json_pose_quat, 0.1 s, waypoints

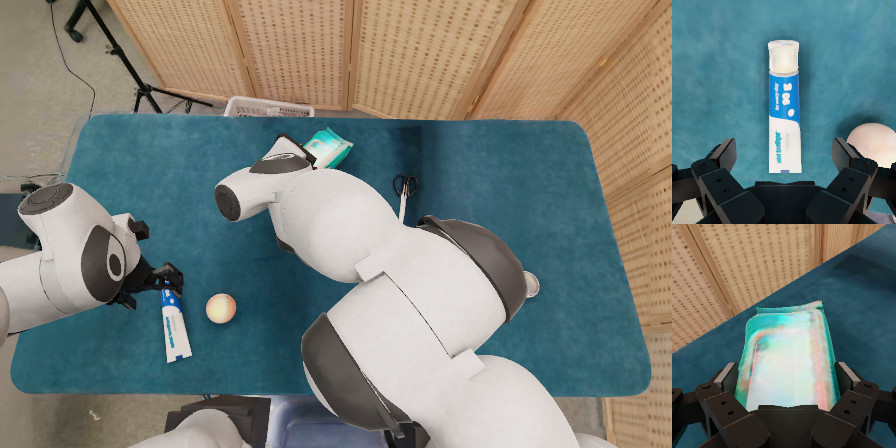R 645 87 61, 68 -38 -63, -58 -81 -13, 83. L 277 383 86, -24 -9 -97, 33 -94 0, 85. Camera 166 14 863, 36 1 -93, 6 -100 1
{"right": {"position": [0.645, 0.087, 0.061], "rotation": [0.076, 0.850, -0.301, 0.425], "gripper": 0.083}, "left": {"position": [0.277, 0.383, 0.086], "rotation": [0.023, 0.977, 0.168, -0.129], "gripper": 0.085}}

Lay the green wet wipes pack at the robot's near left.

{"right": {"position": [0.646, 0.086, 0.063], "rotation": [0.078, 0.849, -0.300, 0.429], "gripper": 0.062}, "left": {"position": [0.277, 0.384, 0.085], "rotation": [0.024, 0.977, 0.170, -0.130]}}
